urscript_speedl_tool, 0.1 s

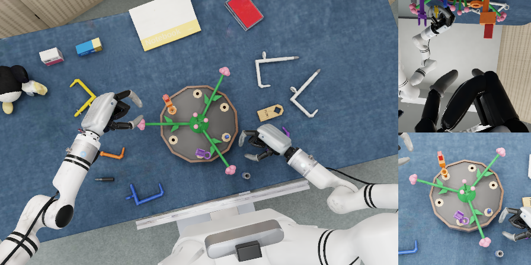R 144 934 38, -87 26 -43, -45 -3 89, 27, tips -21 101 116, -37 125 138, -30 83 79, -44 83 63, -60 81 54. L -150 756 131, 97 21 10, -12 6 99, 22, tips 17 98 119, 42 119 139, 32 81 77, 43 81 61, 56 86 48. Camera 1008, 0 99 10, 100 0 0

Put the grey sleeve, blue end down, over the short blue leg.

speedl(in_tool([-0.024, -0.039, 0.006, 0.10, -0.03, 0.03]), a=5) # right
rq_move(168) # right
set_thumb([0.000, 0.000, 0.000]) # right
set_index([0.000, 0.000, 0.000]) # right
set_middle([0.000, 0.000, 0.000]) # right
set_ring([0.000, 0.000, 0.000]) # right
set_little([0.000, 0.000, 0.000]) # right
speedl(in_tool([0.000, 0.000, 0.000, 0.00, 0.00, 0.00]), a=5) # left
rq_move(185) # left
set_thumb([0.000, 0.000, 0.000]) # left
set_index([0.000, 0.000, 0.000]) # left
set_middle([0.000, 0.000, 0.000]) # left
set_ring([0.000, 0.000, 0.000]) # left
set_little([0.000, 0.000, 0.000]) # left
